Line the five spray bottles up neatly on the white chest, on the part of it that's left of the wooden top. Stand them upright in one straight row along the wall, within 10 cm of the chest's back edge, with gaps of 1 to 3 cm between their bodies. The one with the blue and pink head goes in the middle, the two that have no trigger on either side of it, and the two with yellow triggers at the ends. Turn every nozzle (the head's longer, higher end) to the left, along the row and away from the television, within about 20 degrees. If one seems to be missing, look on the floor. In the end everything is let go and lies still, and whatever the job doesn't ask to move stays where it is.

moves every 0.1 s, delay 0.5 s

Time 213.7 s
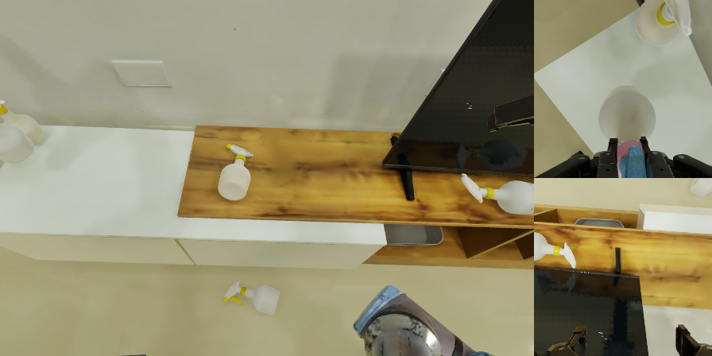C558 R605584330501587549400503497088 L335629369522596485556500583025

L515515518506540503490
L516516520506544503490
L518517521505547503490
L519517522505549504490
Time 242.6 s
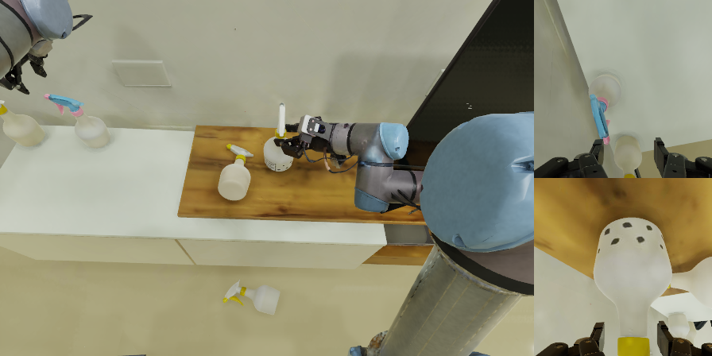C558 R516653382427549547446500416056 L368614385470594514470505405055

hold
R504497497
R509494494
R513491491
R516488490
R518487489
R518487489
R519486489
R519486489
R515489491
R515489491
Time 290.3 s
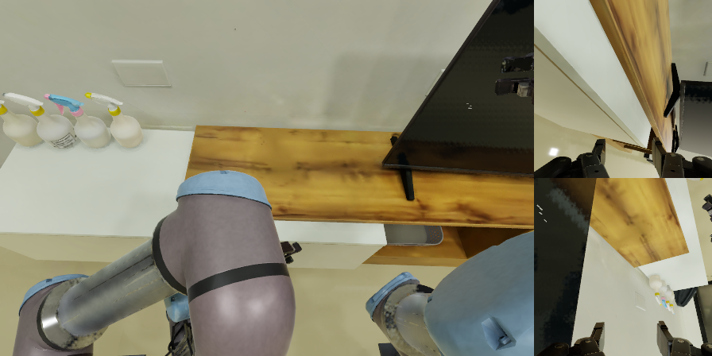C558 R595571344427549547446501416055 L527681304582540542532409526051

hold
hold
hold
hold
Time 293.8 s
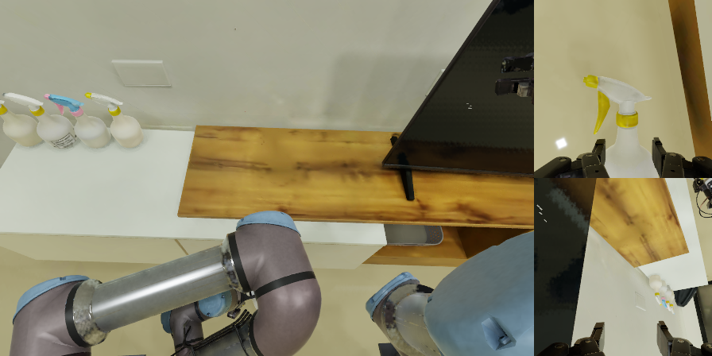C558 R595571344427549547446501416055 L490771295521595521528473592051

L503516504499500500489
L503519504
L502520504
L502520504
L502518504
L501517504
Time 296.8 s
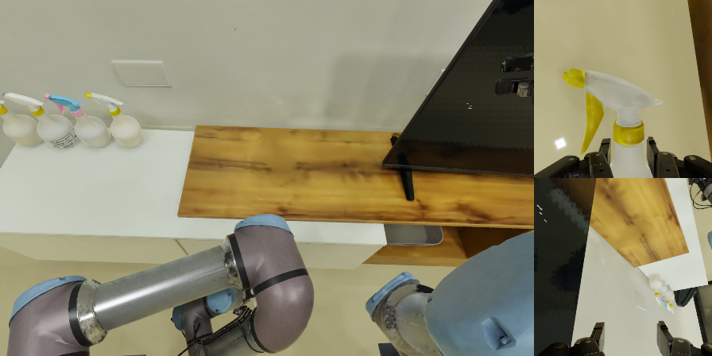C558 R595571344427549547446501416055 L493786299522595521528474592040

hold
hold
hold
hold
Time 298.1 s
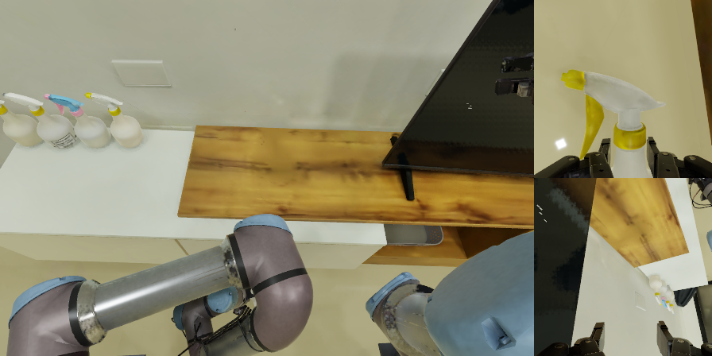C558 R595571344427549547446501416055 L493787299521596520528474593040

L500500500500500500470
hold
hold
hold
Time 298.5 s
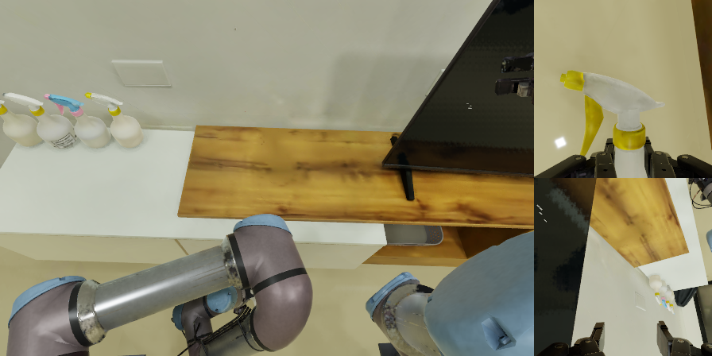C558 R595571344427549547446501416055 L493787299522595520527474593030

hold
L498476498
L495452496501500501490
L500432494503506505490
L505420493506511509490
L509415492508516512490
L512413491509519515490
L514413490509521516490
L514412490510521517490
L514412490510522517490
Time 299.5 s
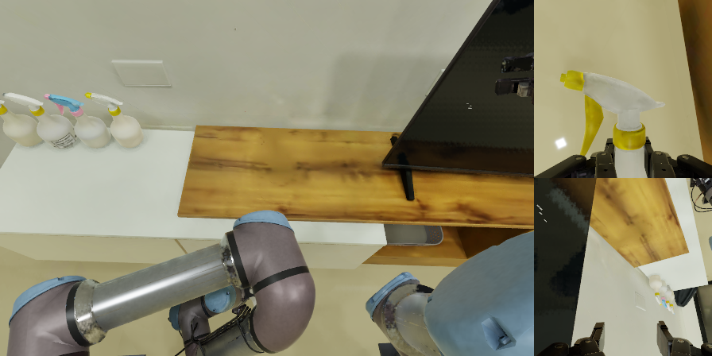C558 R595571344427549547446501416055 L492776298520596521530473592030

L514412490510522517490
L514412490510522517490
L514412490510522517490
L514412490510522517490
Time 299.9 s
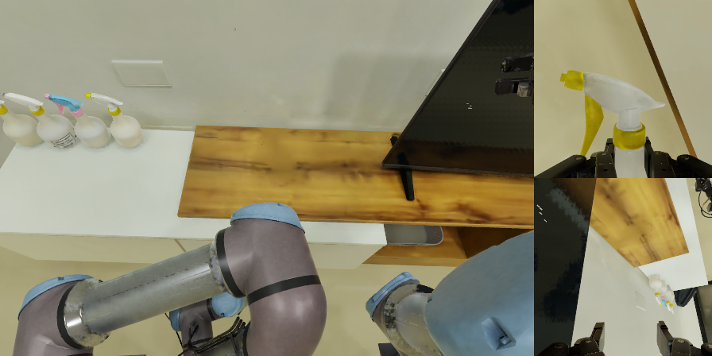C558 R595571344427549547446501416055 L495755296512596525547472583030

L515412490510522517490
L515411490510522517490
L515411490510522517490
L516411490510522517490
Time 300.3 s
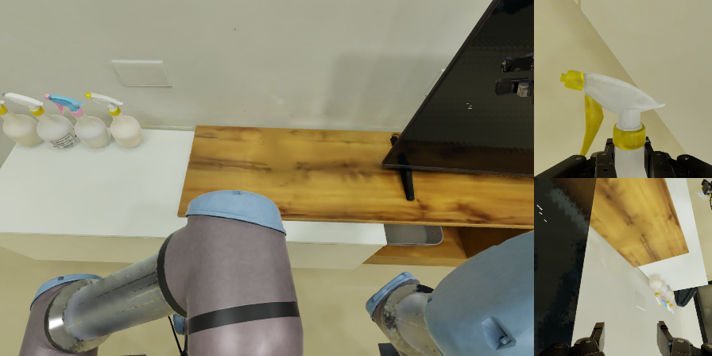C558 R595571344427549547446501416055 L499737294504595531563473573030

L516411491511522517490
L511418508509521508490
L505424525506521498490
L501431541504520489490
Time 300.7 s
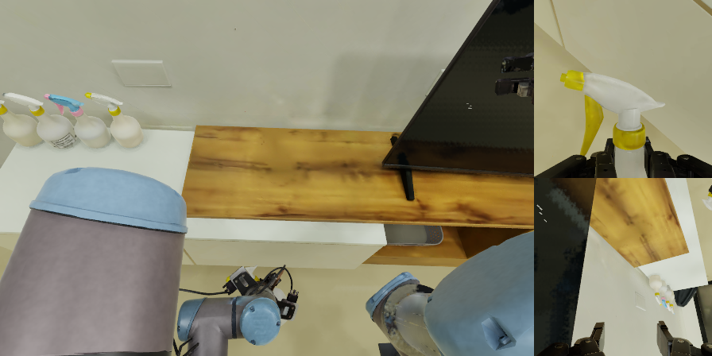C558 R595571344427549547446501416055 L502716292497592539579478558030

L497436552502520484490
L495438558501519480490
L494439560501519479490
L494439561501519478490
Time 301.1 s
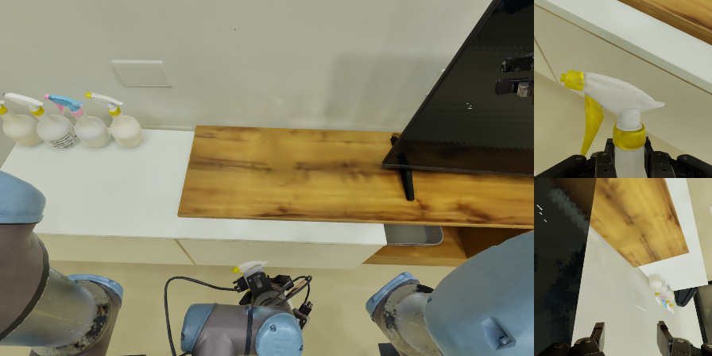C558 R595571344427549547446501416055 L506695290494588547590485541030

L494439562501520478490
L494439562501520478490
L494438562501520478490
L494437562501520477490
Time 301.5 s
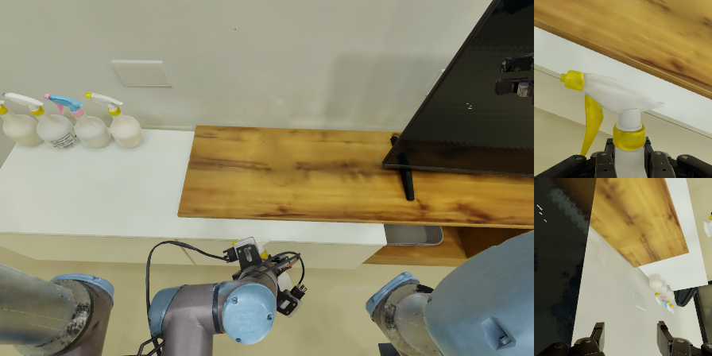C558 R595571344427549547446501416055 L506678303514587547593472523030

L494437563501519477490
L495452548502515483490
L496466533502510488490
L497480519502506493490
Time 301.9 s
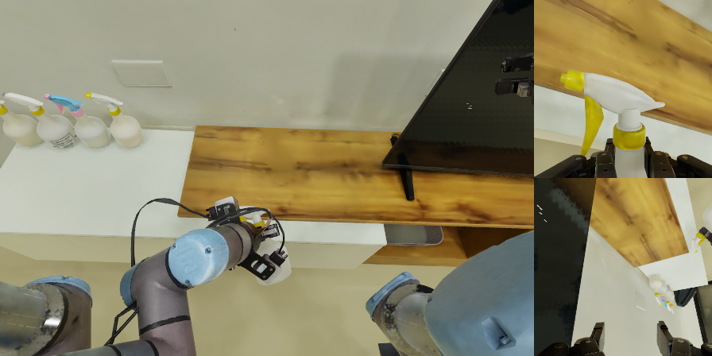C558 R595571344427549547446501416055 L504664318537583542589456509030

L499489510501503496490
L500494505
L500497503
L500498501
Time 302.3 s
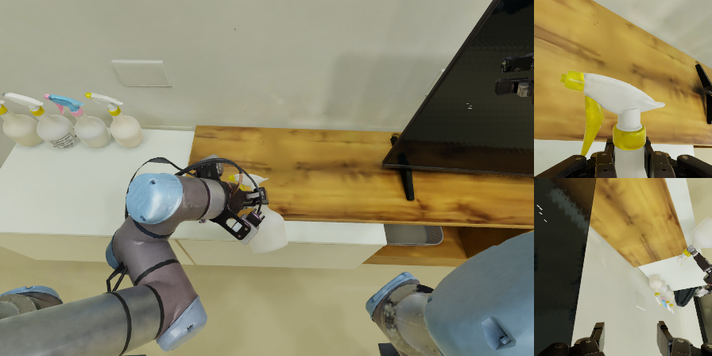C558 R595571344427549547446501416055 L503652330555575536582442497030

hold
hold
hold
hold
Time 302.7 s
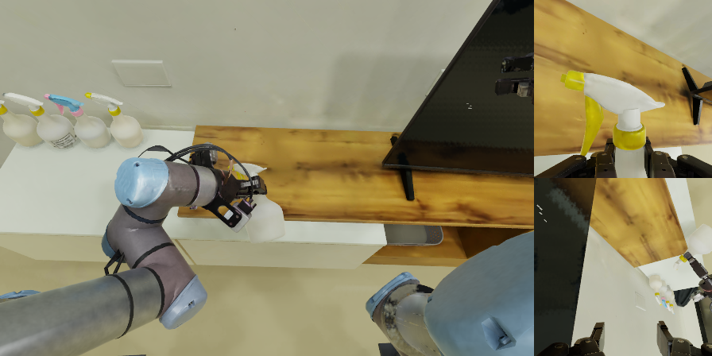C558 R595571344427549547446501416055 L503649333559572535579439494030

L499500504501499501490
L496499517505500500490
L490497536510500500490
L480494560518500500490
L467493583525499501490
L451493602531499503490
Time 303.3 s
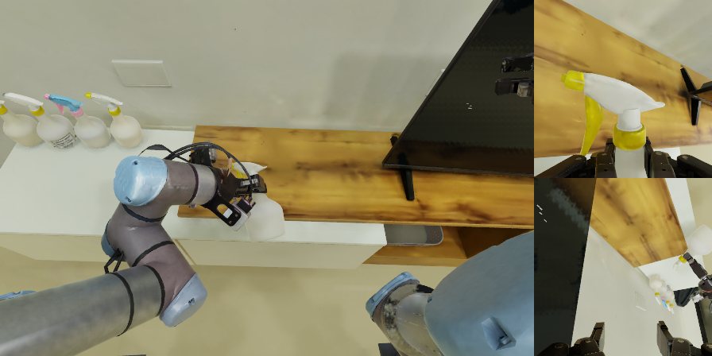C558 R595571344427549547446501416055 L502648334560572535578438493030

L433494616537497506490
L443496592530497506490
L427499595532496509490
L411502595534494512490
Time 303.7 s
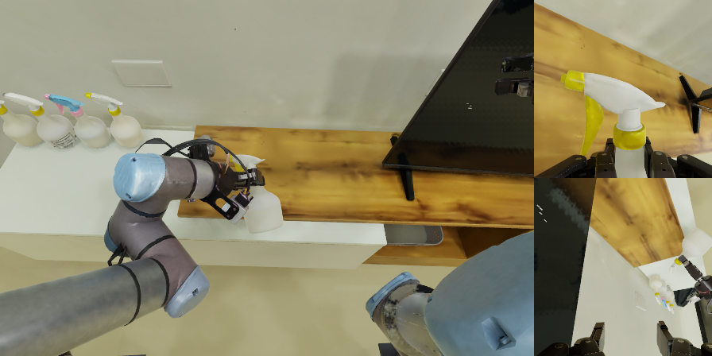C558 R595571344427549547446501416055 L500647343560568542578439487030

L425502575527495511490
L408505576530493514490
L395508572532492517490
L414507555525493514490
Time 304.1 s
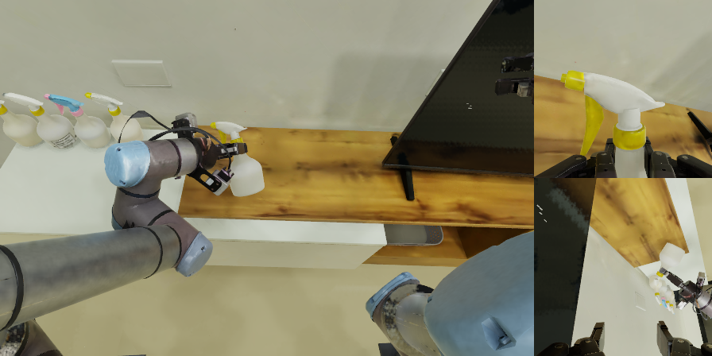C558 R595571344427549547446501416055 L488646365557558559581447475030

L403509552527492517490
L399511544525491518490
L397513538525490519490
L404513529522490518490
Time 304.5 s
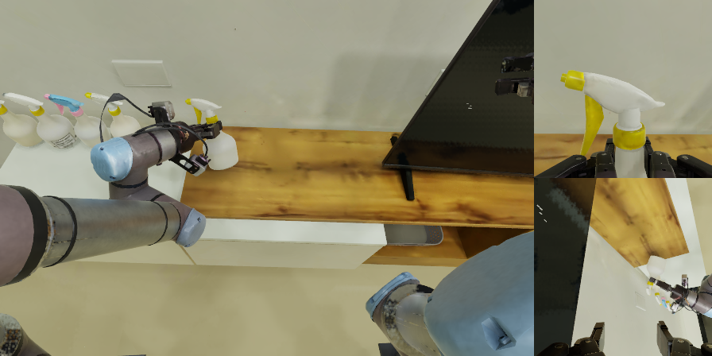C558 R595571344427549547446501416055 L469646386549546574586462467030

L424511520517492515490
L448508511511494510490
L469505506506497506490
L483503503503498503490
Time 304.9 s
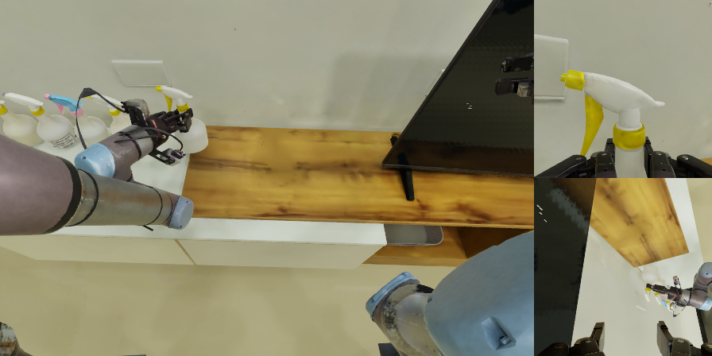C558 R595571344427549547446501416055 L443648400537532587593485467030

L492502501
L496502501
L498501500
hold
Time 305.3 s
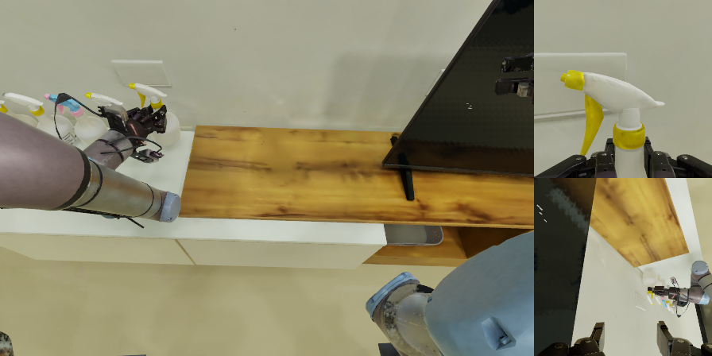C558 R595571344427549547446501416055 L426651405528523593596500472030

hold
hold
hold
hold
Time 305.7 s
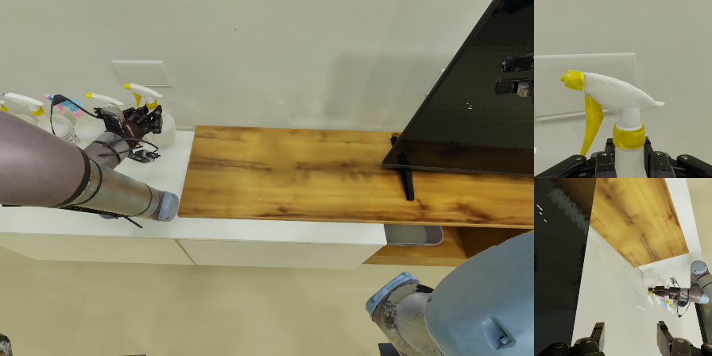C558 R595571344427549547446501416055 L424651405527522594596501472030

L501506500501501500490
L501516500502502500490
L501521500503502500490
L501518500502502500490
L501513500
L501508500
L501504500
hold
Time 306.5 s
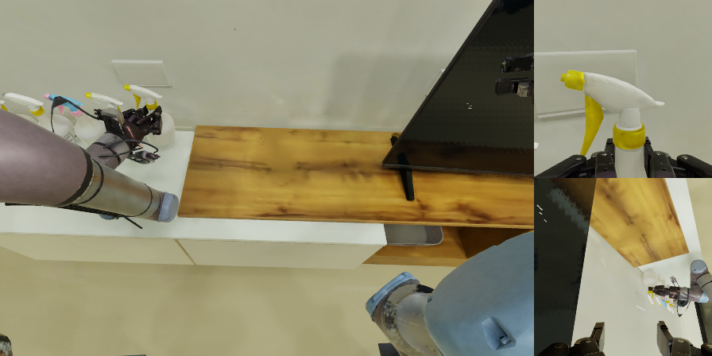C558 R595571344427549547446501416055 L423653405527522594596502472030

hold
hold
hold
hold
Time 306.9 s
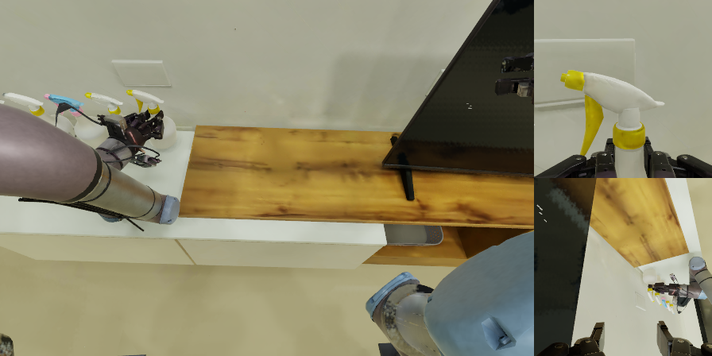C558 R595571344427549547446501416055 L424656405528521594596502471030

L500499500500500500514
L500499500500500500510
L500499500500500500510
L500499500500500500510
L500499500500500500509
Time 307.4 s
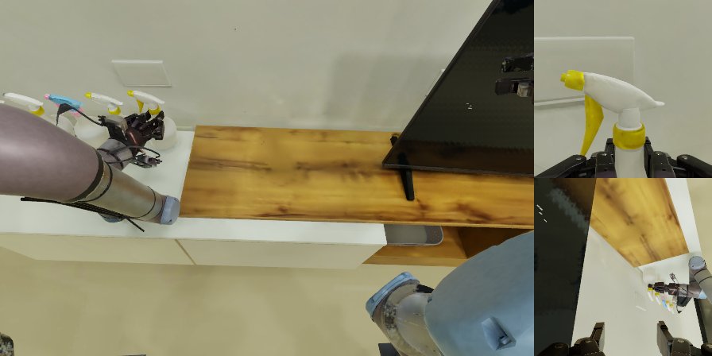C558 R595571344427549547446501416055 L424657405528520594596502471030

hold
hold
hold
hold
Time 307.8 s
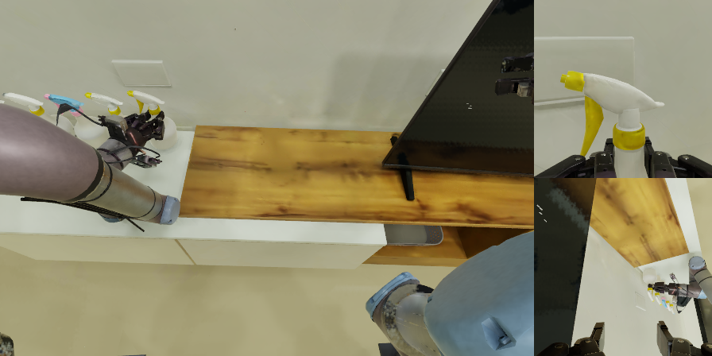C558 R595571344427549547446501416055 L424657405528521594596502471042

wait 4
L498499495
L496498489
L494496484
L493495480
L493494478
L493494477
L493494477
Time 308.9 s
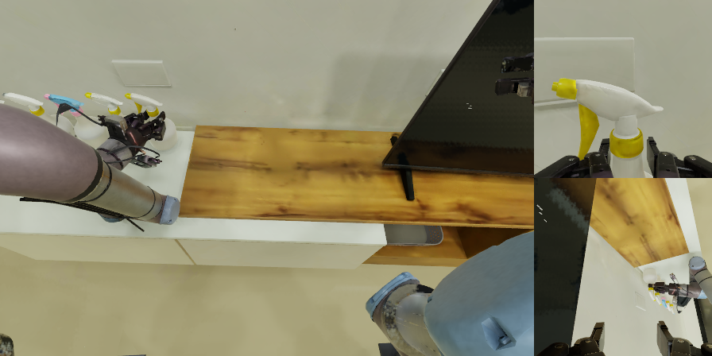C558 R595571344427549547446501416055 L424657405528521594596502471040

L493494477
L495495482
L494495482
L494495482
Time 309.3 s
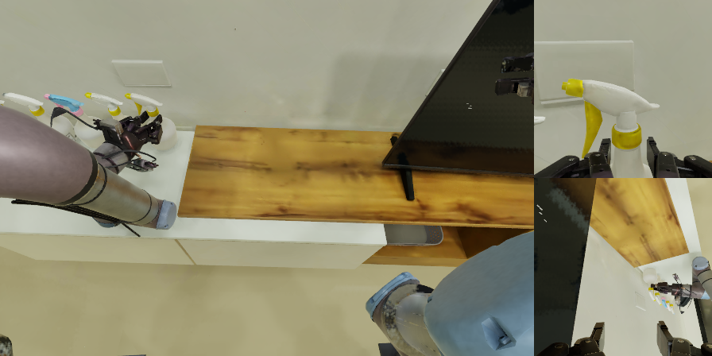C558 R595571344427549547446501416055 L422656400528521594596502471040

L494495480
L493495479
L493494477
L493494477
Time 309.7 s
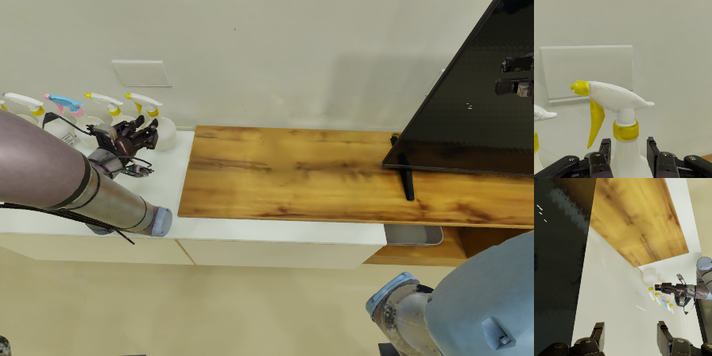C558 R595571344427549547446501416055 L421654395528521594596502471040

L493494477
L493494477
L494495482
L493488479
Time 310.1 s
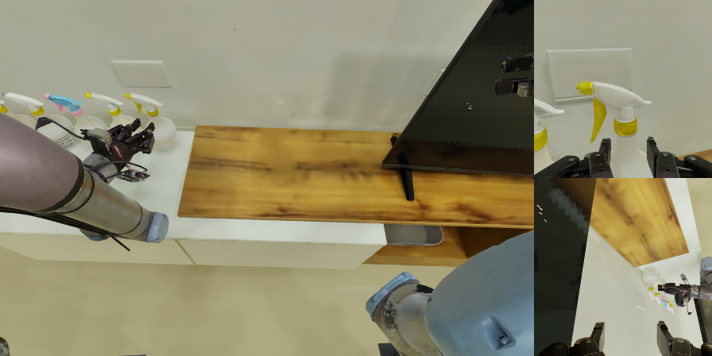C558 R595571344427549547446501416055 L419653391528521594596502471040

L491480476
L489473472
L488468469
L491475476
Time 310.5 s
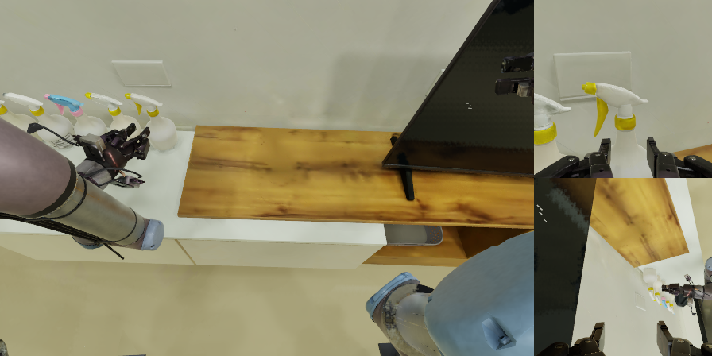C558 R595571344427549547446501416055 L417652384528521594596502471040

L494482483
L496490490
L498495495
L499498498
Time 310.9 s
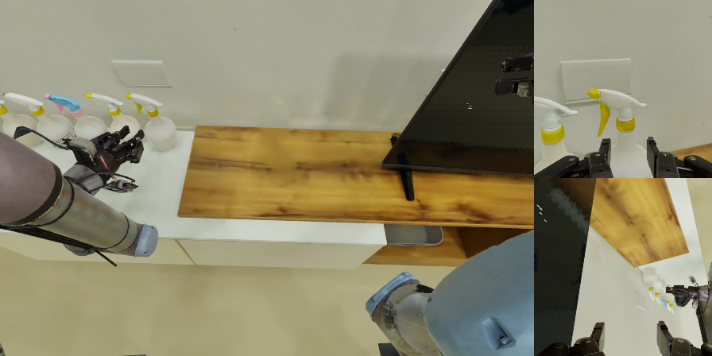C558 R595571344427549547446501416055 L415647379528520594596502471040

hold
hold
hold
hold
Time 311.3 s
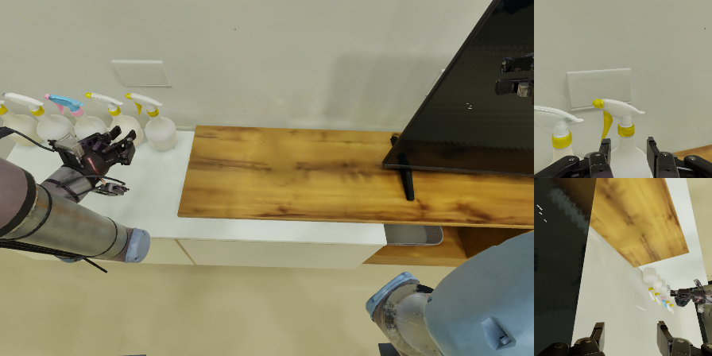C558 R595571344427549547446501416055 L414643375528520594596502471040

hold
hold
hold
hold
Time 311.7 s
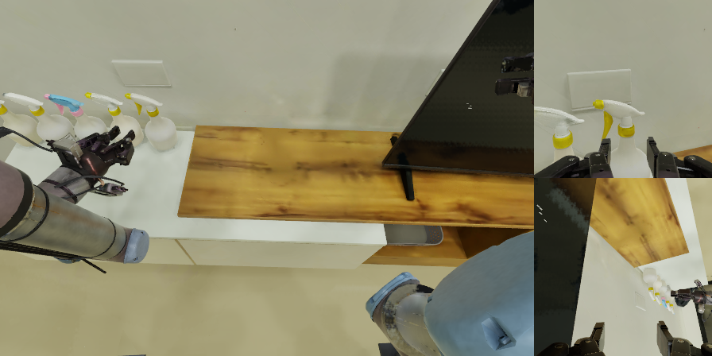C558 R595571344427549547446501416055 L414643374528520594596502471040

hold
hold
hold
hold
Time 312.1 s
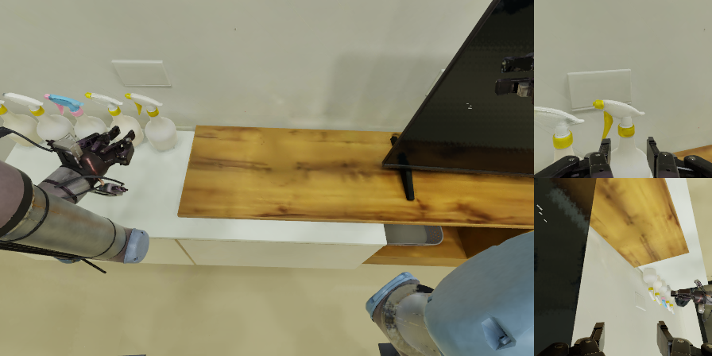C558 R595571344427549547446501416055 L414643374528520594596502471040

hold
hold
hold
hold
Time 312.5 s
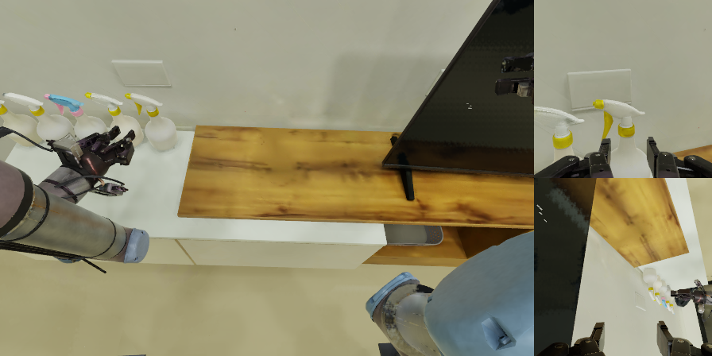C558 R595571344427549547446501416055 L414643374528520594596502471040

done
